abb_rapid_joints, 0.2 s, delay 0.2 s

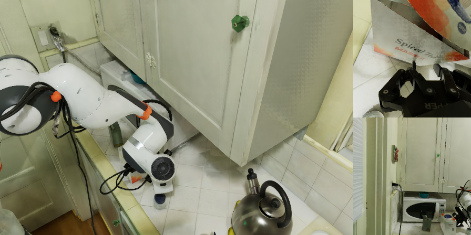R joints -34 20 0 -132 76 139 -4, 506 -213 45, 53 41 -74, 85 -22 48, 46. Camera -120 -636 944, 67 36 -65, 47 -88 0
MoveAbsJ [-33.6,19.8,-0.3,-131.5,76.2,138.8,-4.1], vmax, fine, tool0;
g_MoveTo 45.9;

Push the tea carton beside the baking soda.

MoveAbsJ [-30.2,18.6,1.9,-132.0,75.2,140.2,-1.6], vmax, fine, tool0;
g_MoveTo 46.2;
